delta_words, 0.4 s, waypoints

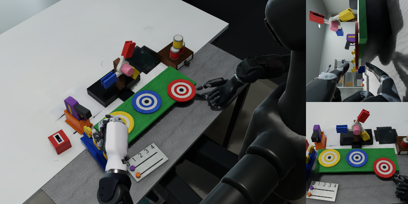R 174 977 832, -99 1 -12, 1 100 0, 28, tips 12 97 168, 13 143 186, -2 93 119, -22 96 123, -41 100 123. L -151 813 557, -57 48 67, 52 -41 75, 53, tips 31 96 166, 32 170 174, 30 105 106, 50 108 102, 68 113 99. Camera 1036, 0 78 62, 100 0 0

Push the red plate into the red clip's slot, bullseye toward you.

R left 26 up 3 away 1 tipaway 0 open 2t500501500i500500500 L right 0 tipaway 0 open 3i500500500
